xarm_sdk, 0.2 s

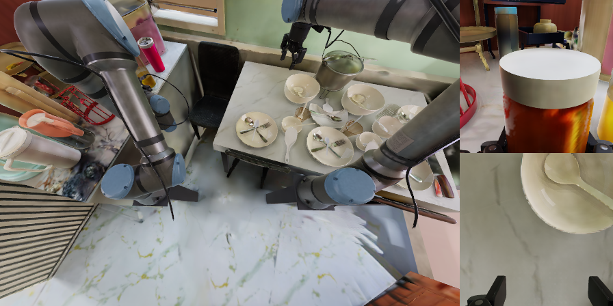R 615 -271 206, 0 0 -100, -91 -41 0, 79. L 531 578 100, 57 78 -25, 81 -58 3, 61. Camera -70 3 648, 38 2 -92, 2 -100 -1
right.set_servo_cartesian([615.2, -270.5, 205.5, 179.9, -0.2, -65.7])
right.set_gripper_position(764)
left.set_servo_cartesian([530.7, 577.9, 99.8, 172.8, -75.3, 61.2])
left.set_gripper_position(591)

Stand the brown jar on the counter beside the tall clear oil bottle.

right.set_servo_cartesian([615.2, -270.2, 205.5, 179.9, -0.2, -65.7])
right.set_gripper_position(772)
left.set_servo_cartesian([530.8, 577.9, 95.0, 174.8, -74.7, 59.3])
left.set_gripper_position(457)
